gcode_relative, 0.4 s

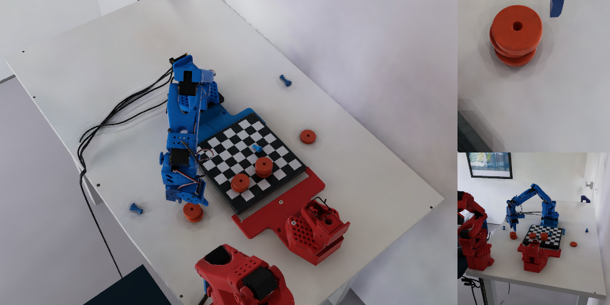R 202 -172 62, 4 -1 -100, -74 -67 -3, 43. Camera 630 -405 931, -45 35 -82, 60 80 1

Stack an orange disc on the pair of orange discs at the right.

G91 G1 X1.7 Y-1.5 Z-10.4 A-0.3 B-0.3 C-0.4 S43.9
